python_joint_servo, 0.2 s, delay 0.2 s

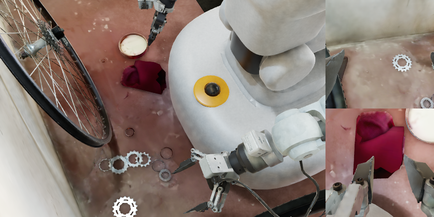R joints -116 36 18 111 90 2 20, 142 -318 128, 43 11 -90, -50 -80 -34, 34. L joints 110 -75 -30 -123 -10 13 -1, 305 215 273, 82 -11 -56, -14 -99 -1, 92. Camera 452 442 1183, -20 -43 -88, -91 42 0
right.servo_j([-2.024, 0.631, 0.322, 1.945, 1.562, 0.043, 0.343])
right.gripper.move(0.034)
left.servo_j([1.921, -1.312, -0.520, -2.143, -0.178, 0.224, -0.022])
left.gripper.move(0.092)

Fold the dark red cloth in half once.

finish()
